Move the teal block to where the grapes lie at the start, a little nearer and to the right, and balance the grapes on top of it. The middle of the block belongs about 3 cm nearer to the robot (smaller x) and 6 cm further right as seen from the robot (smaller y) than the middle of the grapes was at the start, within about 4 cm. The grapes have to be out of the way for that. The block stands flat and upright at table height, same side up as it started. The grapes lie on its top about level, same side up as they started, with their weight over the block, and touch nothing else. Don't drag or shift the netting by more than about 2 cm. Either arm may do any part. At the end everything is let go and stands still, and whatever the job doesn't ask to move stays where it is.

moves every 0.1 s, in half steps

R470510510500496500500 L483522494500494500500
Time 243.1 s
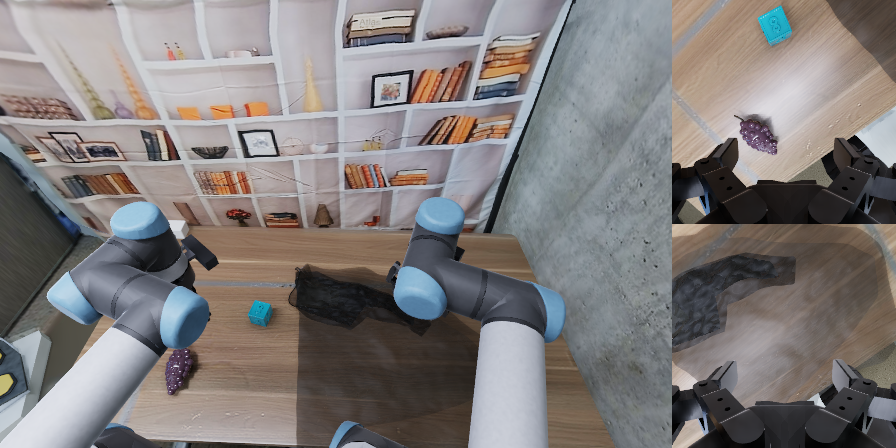C546 R546674344502600499577498437085 L419674342499600500575500434085

R441522517500494500500 L465546487500488500500
R395540531500488500500 L438582477500478500500
R357554540499486501500 L415614468500470500500
R329568549499482501500 L398638463500462500500
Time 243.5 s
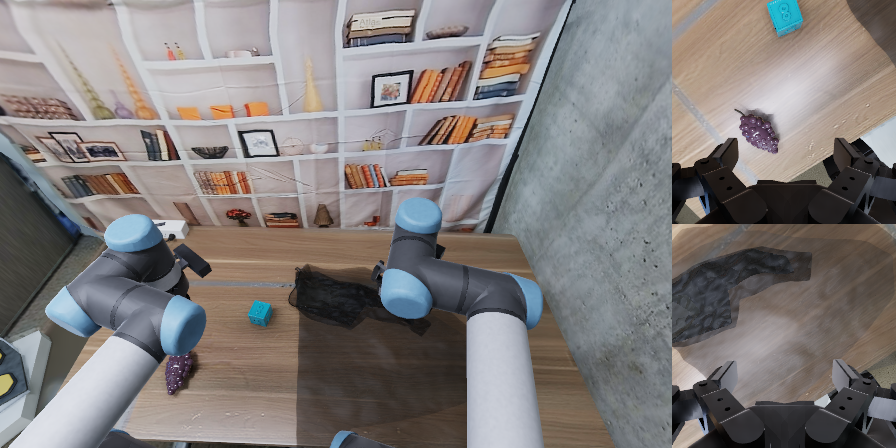C546 R536677347502600500580498440085 L413682340499600500580501440085

R310576553499478501500 L389656458500458500500
R299580553499476501500 L389668456500456500500
R295582554499474501500 L389676456500454500500
R292582554499472501500 L400678458499458499500
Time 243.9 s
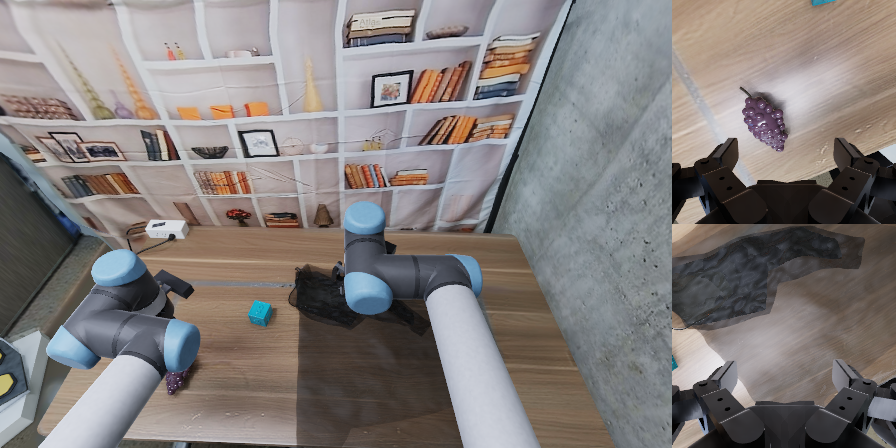C546 R516684353502600500585499447085 L402698336499600500588501453085

R292580554499472501500 L410678460499460499500
R290580555499472501500 L428658467499470499500
R290582555499472501500 L445638473499476499500
R292586554499472501500 L465598479499486499500
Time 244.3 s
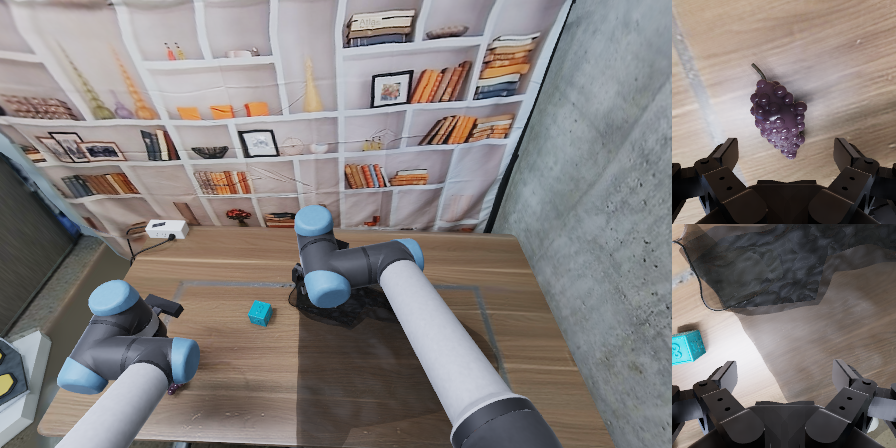C546 R491694361501600500590499457085 L391718333500600500595500467085

R295592554499472501500 L479564484500492500500
R299602553499474501500 L489538489
R303610551500476500500 L494522491
R314620548500480500500 L497512491
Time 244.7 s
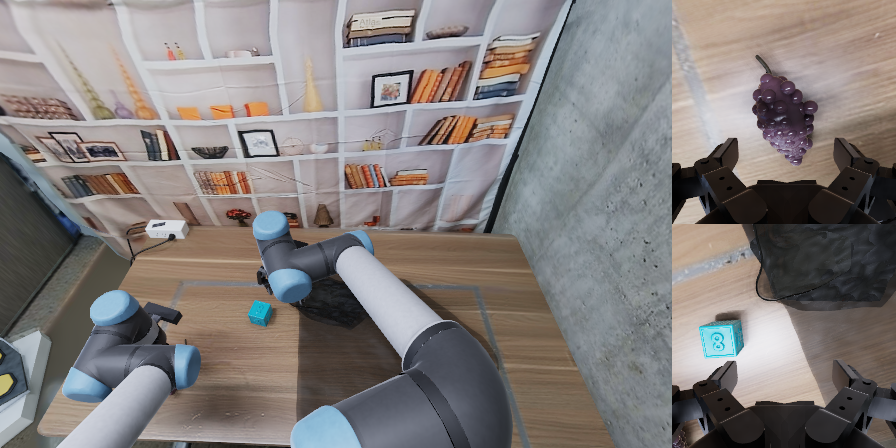C546 R464706369501600500595499469085 L389725332500600501596500471085

R326628546500482500500 L499508493
R357622537500488500500 L500506494
R382612529500492500500 L499504496
R421582519
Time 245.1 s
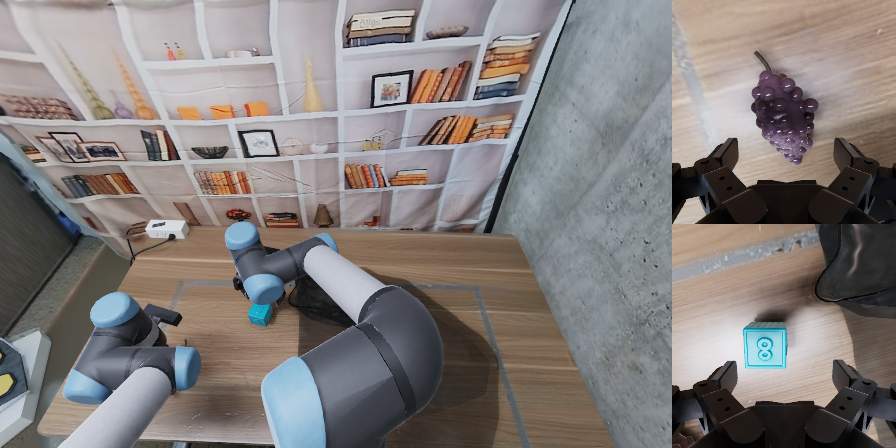C546 R446720374501600500597500474085 L389726331500600500596500471085

R450556510
R473534504
R487520501
R493512499
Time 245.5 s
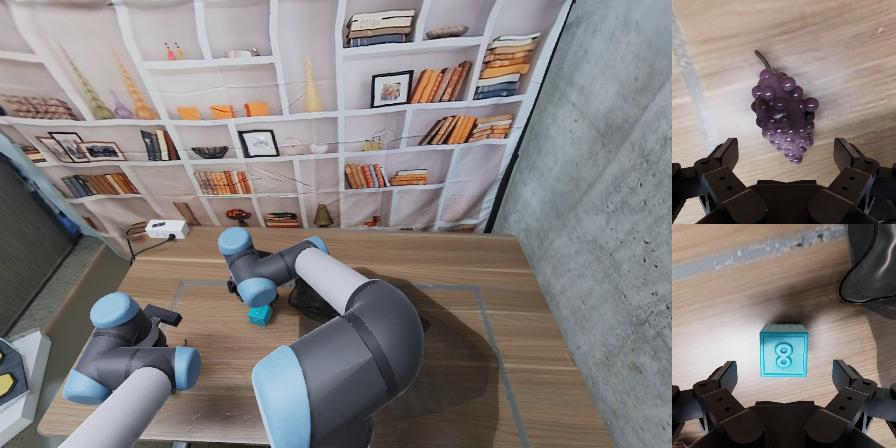C546 R441724375500600500597500475085 L389726331500600500596500471085

R497508497
R499504499
hold
hold
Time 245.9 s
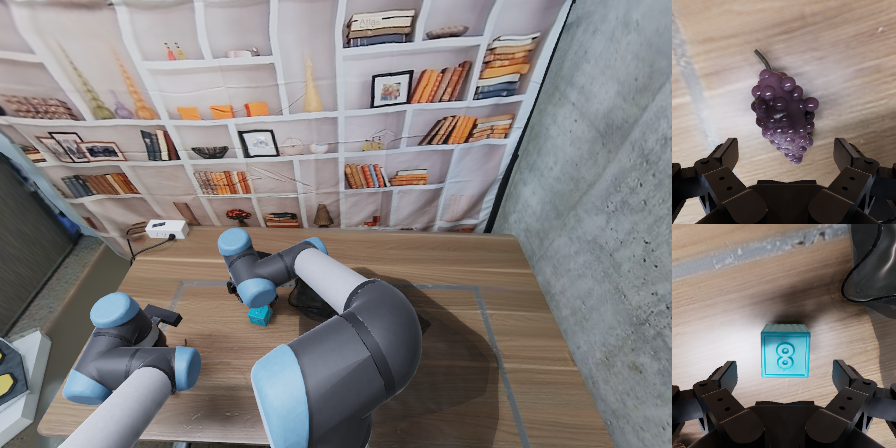C546 R441725375501600500597499475085 L389726330500600500596500471085

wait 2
R501516499 L501516501
R501532496499502501500 L501532504
R501552496 L501554504
R501570496 L501572501
R501576496 L500578500
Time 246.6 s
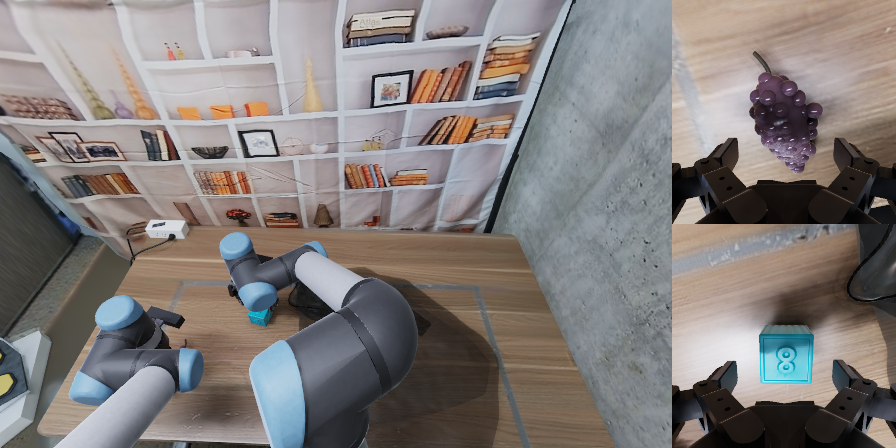C546 R440730374500600500597500475085 L389731331500600500596500471085

R503578497 L501580499
R503568497 L500570497
R504558499 L501560496
R504540499499502499466 L501542496497498500460
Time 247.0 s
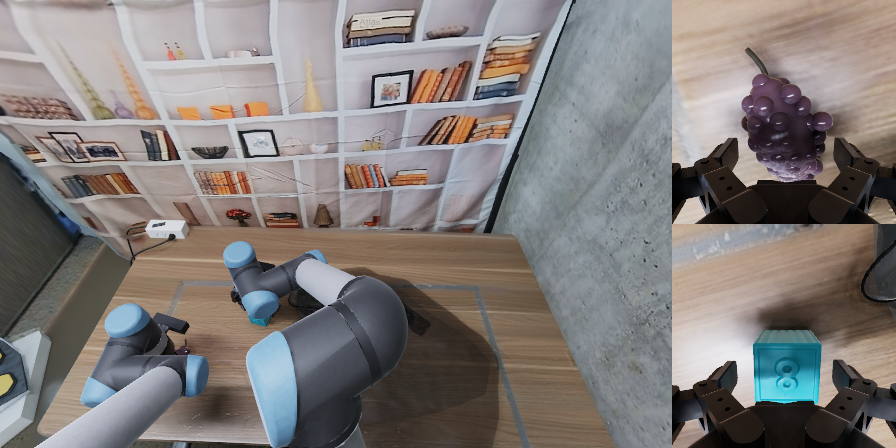C546 R440738374500600500597500474085 L389740332500600501596500471085

R504526499499502499466 L501528496497498500460
R504516499499502499466 L501516496499498499460
R504510499 L501510496
R504506499500500500478 L501506496500500500460
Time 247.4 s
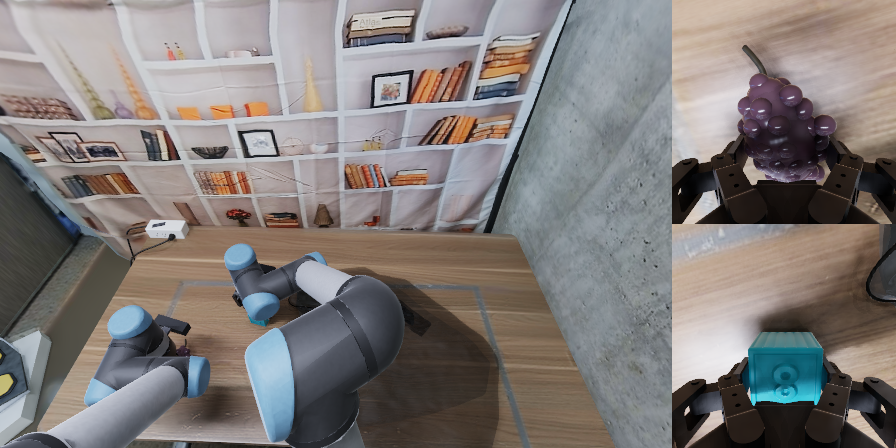C546 R440740374500600499597500474054 L389742332500600500596500471067

R504504499500500500493 L501500493499500499460
R503504497 L501500493499500499460
R501502499 L501500493499500499460
L501502493
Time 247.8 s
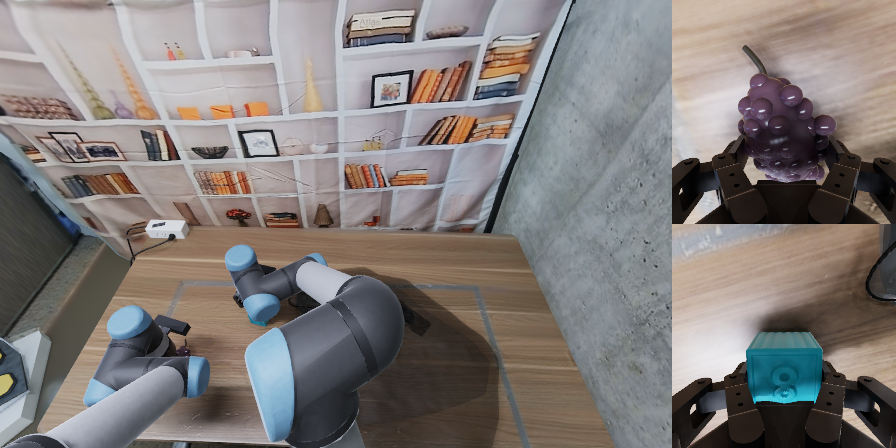C546 R441741374500600499596500474051 L389741331500600500596500471066

L501502496
L501502496
L501502496
hold
R500490500 L500494497
R500482500 L500486497
R500466500 L500470497
R500450503 L500454500
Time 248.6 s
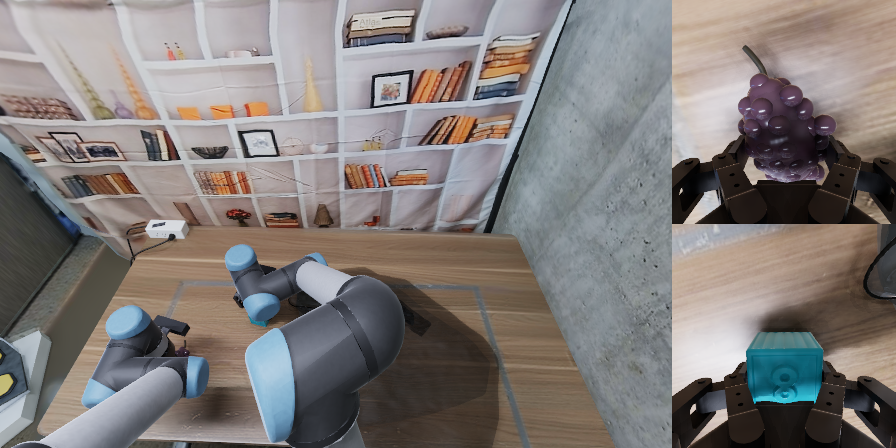C546 R441740374501600499597499474051 L389740330500600499596499471066

R499442504 L500448503
R499438504 L500444503
R497448506 L499456504
R497460506 L499470504
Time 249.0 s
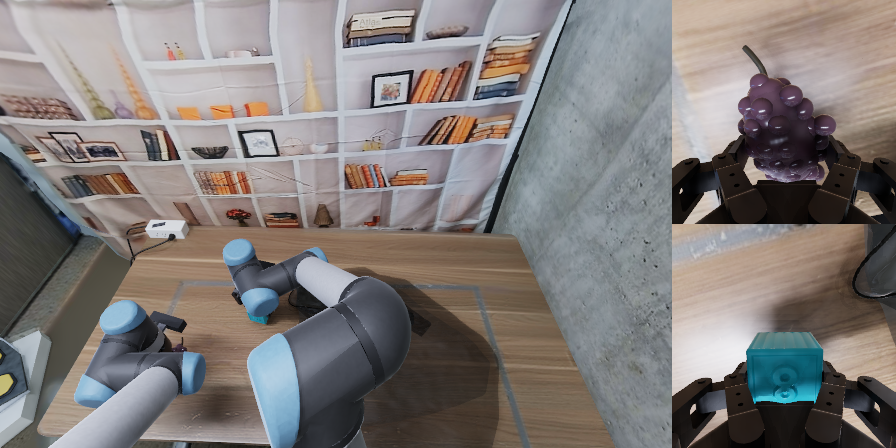C546 R441735374501600498597499474051 L389735330500600499596499471066

R497472506 L500482506
R497478506 L500490506
R497482503 L500494506
R497486503 L500494506
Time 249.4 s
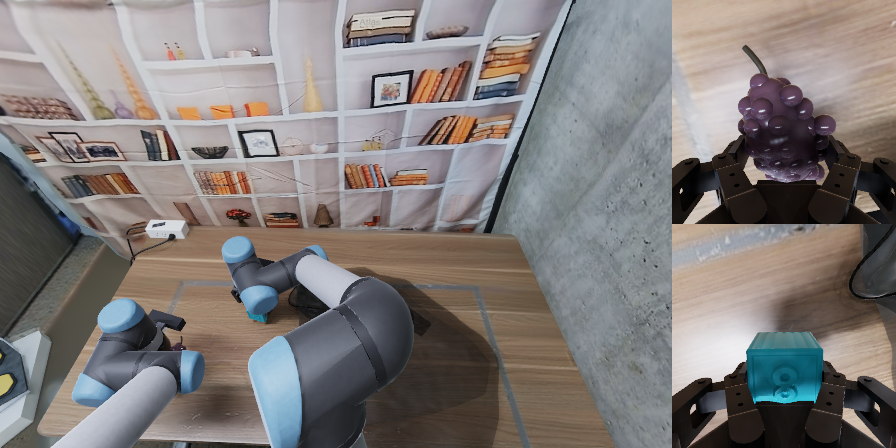C546 R441733374501600499597499474051 L389733330500600499596499471066

R497490503 L501496504
R499496501 L500496503
hold
hold
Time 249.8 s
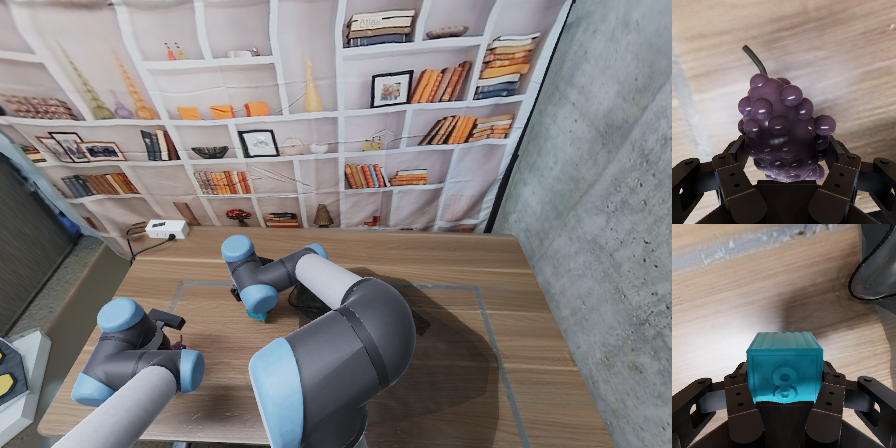C546 R441732374500600500597500474051 L389733331500600500596499471066

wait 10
R487502482 L476502504
R473500464 L450500507
R449500437 L408500515
R431496416 L373498522
R412494391 L339496527
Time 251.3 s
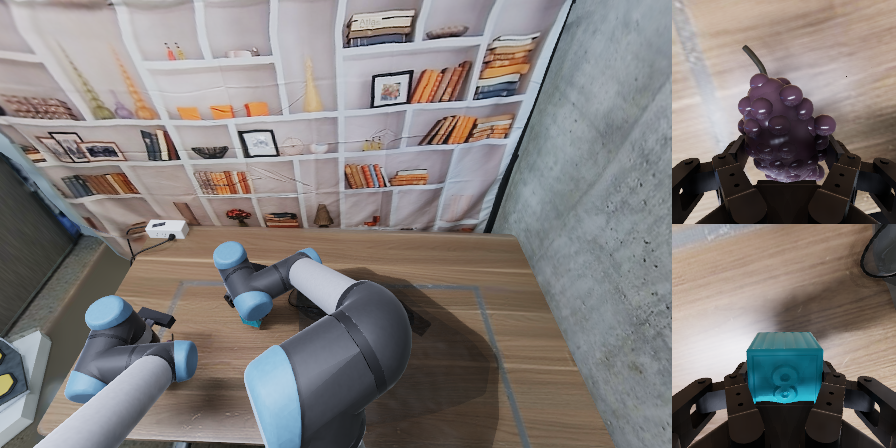C546 R436733368501600499596499474051 L380732332500600499596499471066

R397490374 L317496532501500501490
R386488359 L303496531
R379486349 L296496533
R378486348 L300496531
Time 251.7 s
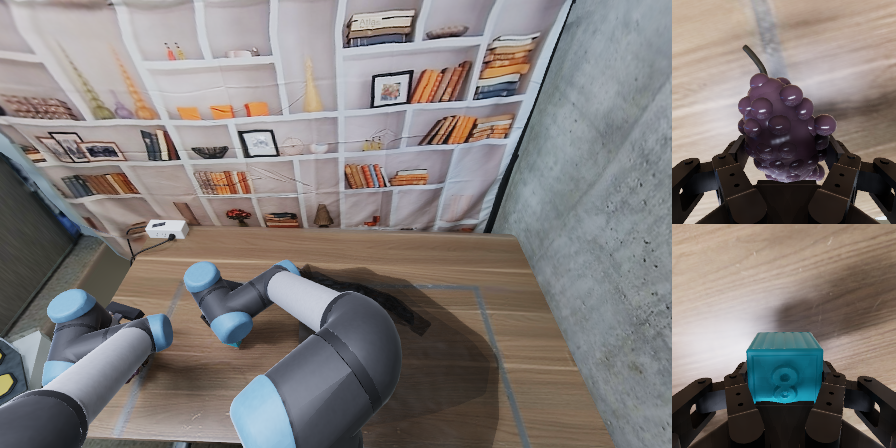C546 R423733352501600499596499474051 L357732336500600500596500471066

R378486348 L306498529
R388494364 L334498523
R399506378 L358500519
R421532406 L402500512
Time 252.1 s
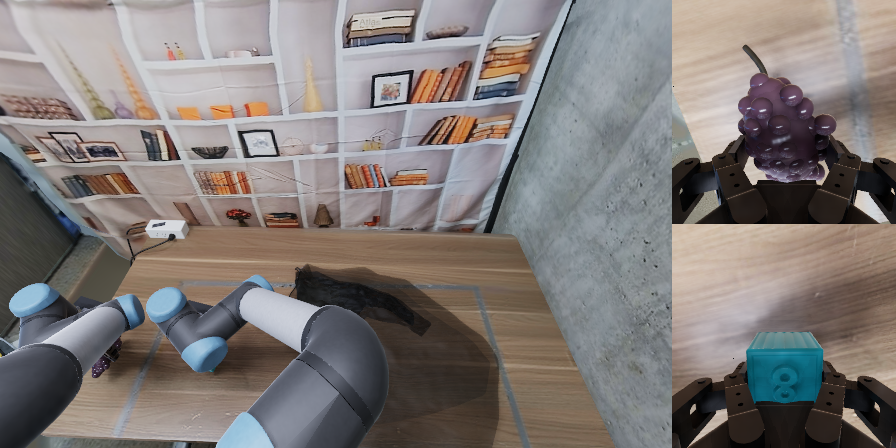C546 R410732335501600499596499474051 L337731340500600500596500471066

R442552430 L436500507
R462558456 L466500503
R476556476 L482502501
R487542487 L492502500
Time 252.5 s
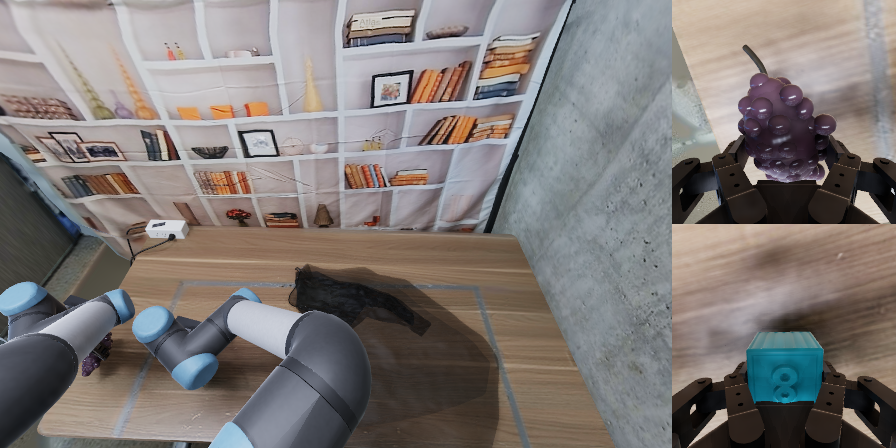C546 R404739328501600499596499474051 L332731340500600500596500471066

R493528493 L494502500
R497516497
R497508497
R499504499
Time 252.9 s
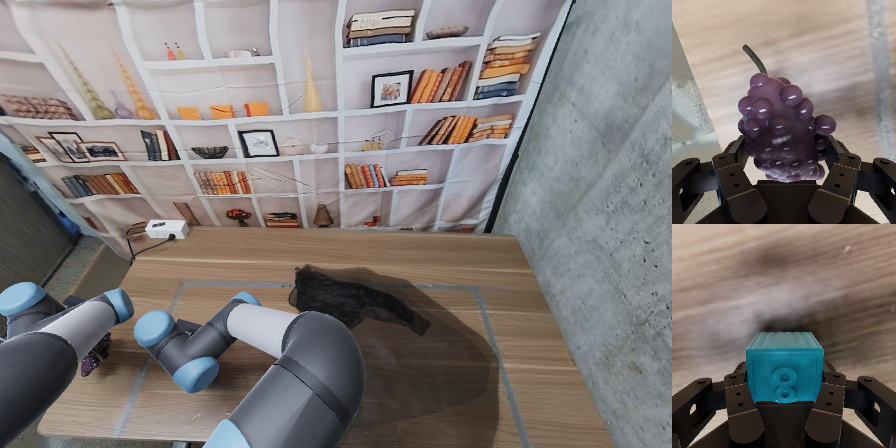C546 R404741328500600500596500474051 L331731340500600500596500471066

hold
hold
hold
hold
R500498500500500500534
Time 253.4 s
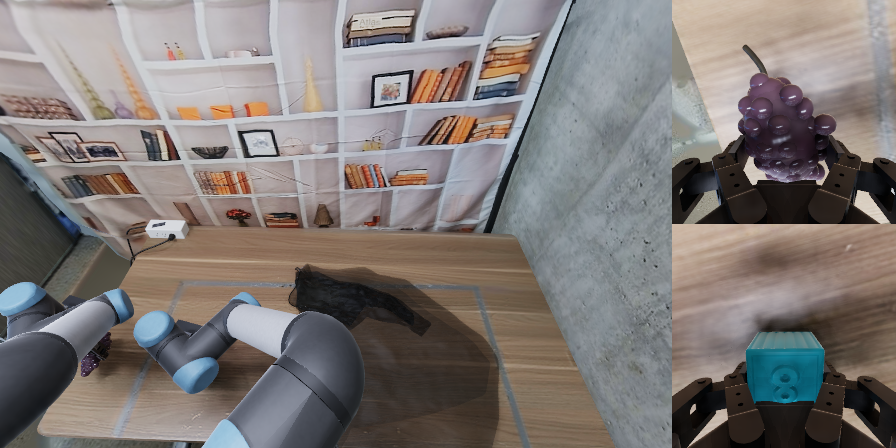C546 R404741328500600500597500474051 L331732340500600500596500471066

R500498500500500500534
R500498500500500500534
R500498500500500500534
R500498500500500500522
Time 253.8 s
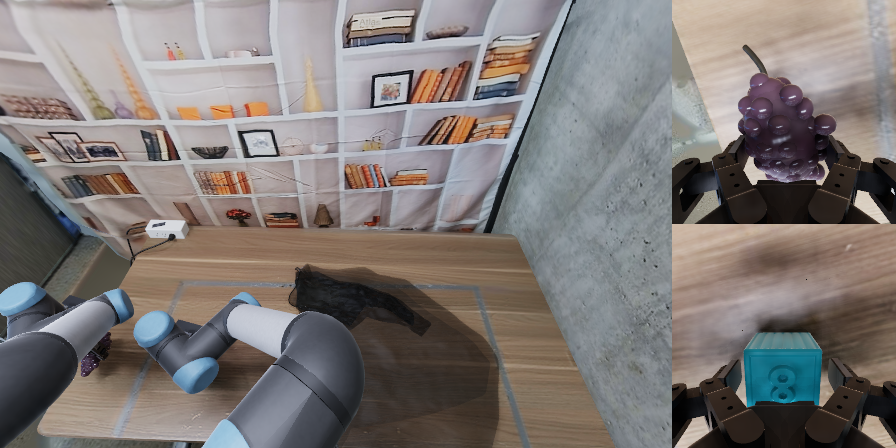C546 R404741328500600499597499474081 L331732340500600500596500471066

R500496500500500500507
R500472500
R500448500
R504412504
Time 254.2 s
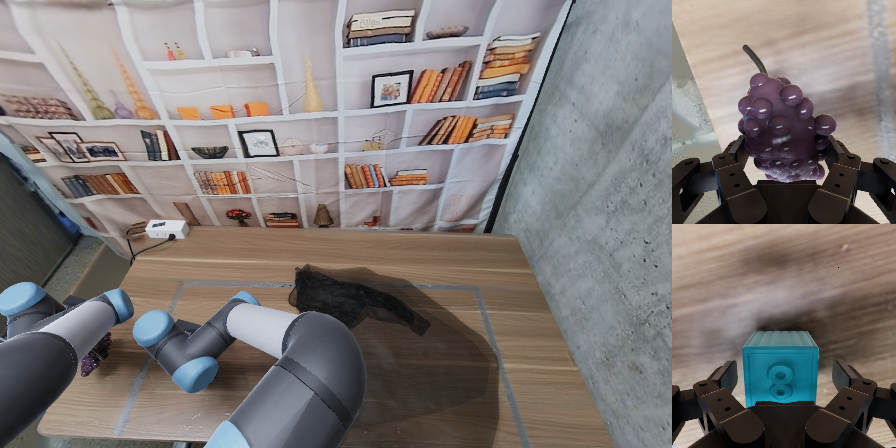C546 R404740327501600499597499474085 L331732340500600500596500471066

R508382509
R532382521 L524496496
R555388536 L548490492
R593414557 L592482485
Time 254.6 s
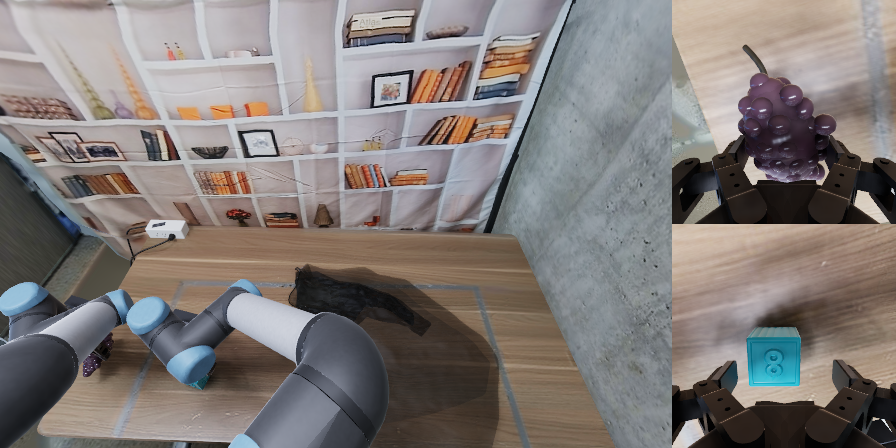C546 R408727329501600499597499474085 L334731340500600500596500471066

R624438574 L630476478
R649456586 L664470473
R665468593 L690468467
R669474594 L698466464
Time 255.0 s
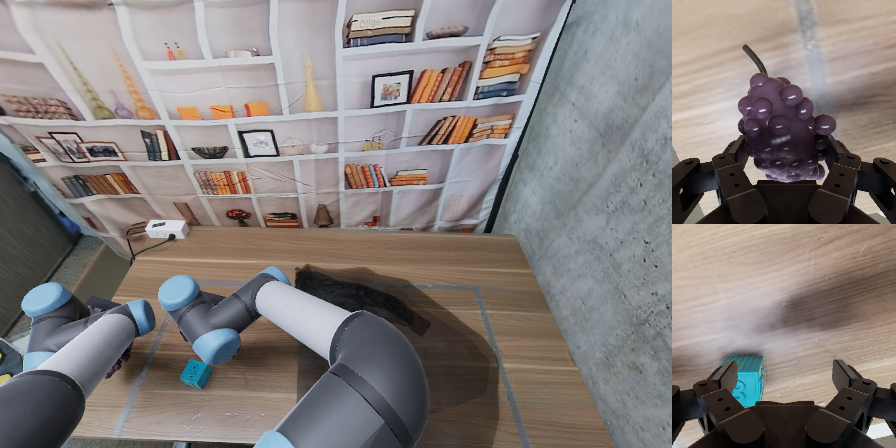C546 R424721339501600499597499474085 L352728337500600500596500471066

R668478593 L701468464
R648482581 L677472466
R630484571 L653476470
R592488550 L605484478
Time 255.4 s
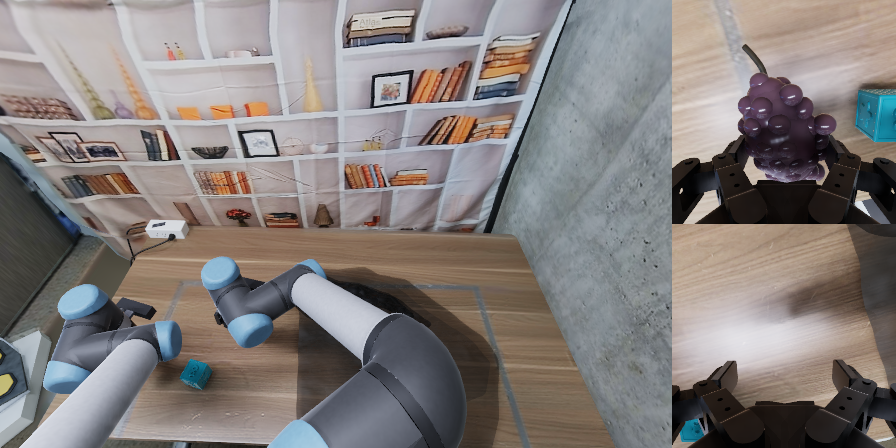C546 R442720348501600499597499474085 L374724334500600500596500471066

R559490534 L567490485
R534492520 L535496490
R517494511 L517498494
R508494509 L509500497
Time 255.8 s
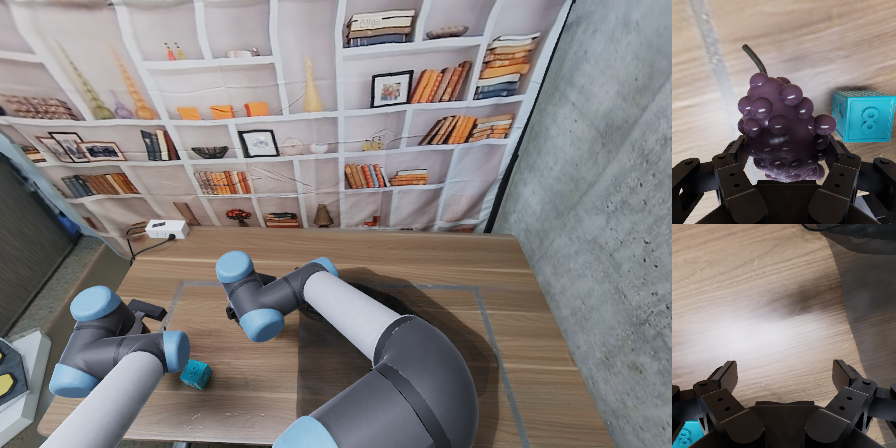C546 R447719351501600499597499474085 L380723332500600500596500471066

R506494506
R503496506
R501496504
hold
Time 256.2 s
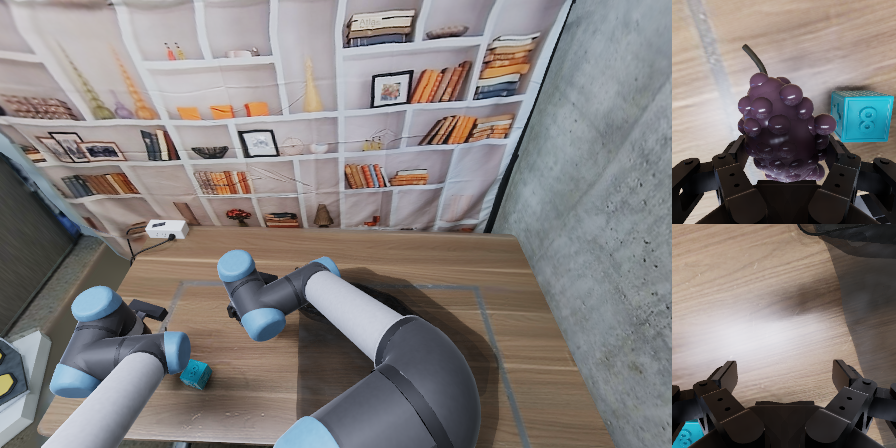C546 R448719352500600499597500474085 L381723332500600500596500471066

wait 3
L517500494
L535500490
L564500482
L585500475499500501490
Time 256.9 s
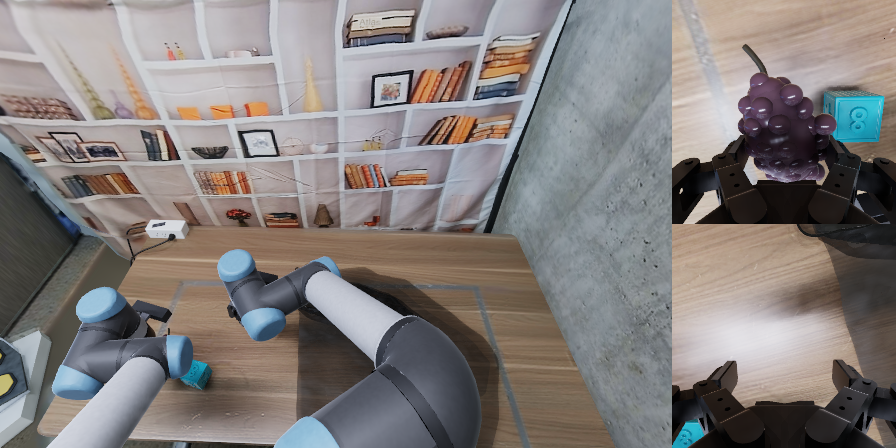C546 R448718352500600500597500474085 L384723331500600500596500471066

L601500471
L609502468
L598514471
L582528475
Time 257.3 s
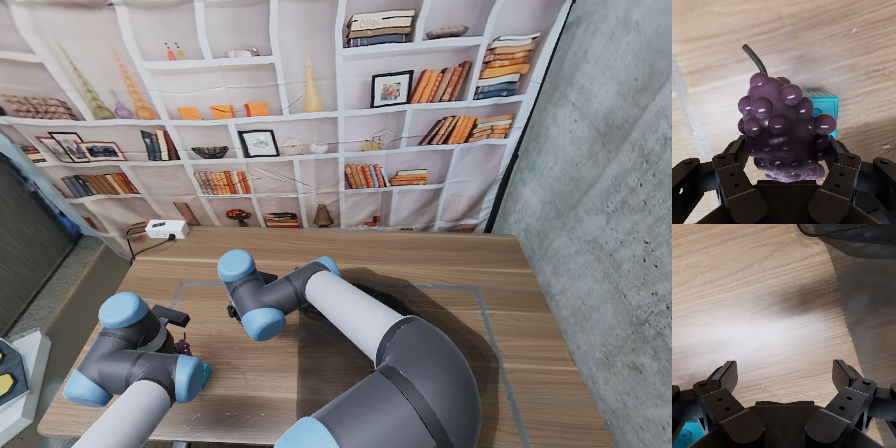C546 R448718352500600500597500474085 L396723328499600499596500471066

L557534481
L535536487
L521528493
L511518497
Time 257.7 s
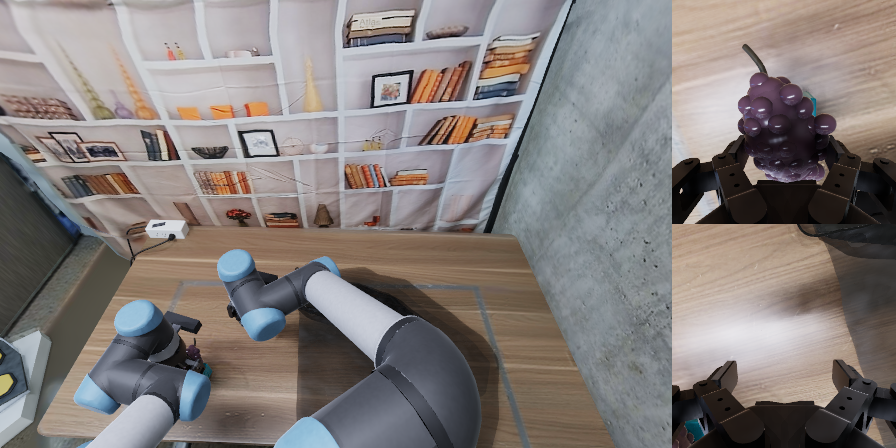C546 R448718352500600500597500474085 L402727326499600499596501471066

L506510500
L503506500
hold
hold
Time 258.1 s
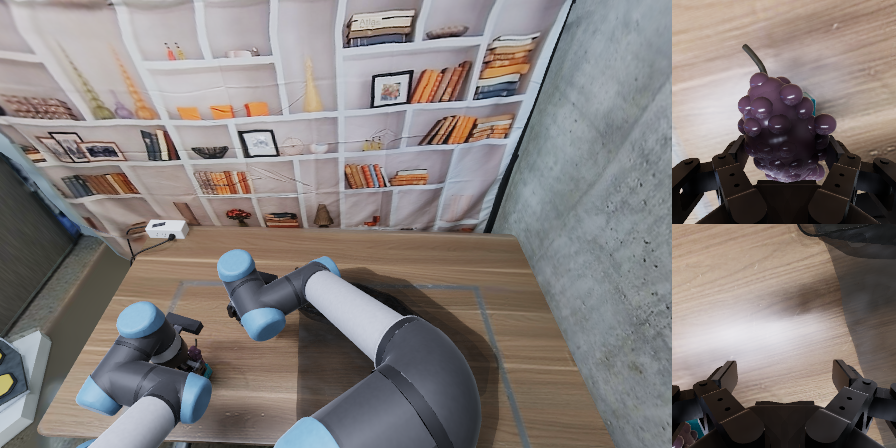C546 R448718352500600500597500474085 L402728326499600499596501471066

hold
hold
hold
L500500500500500500519
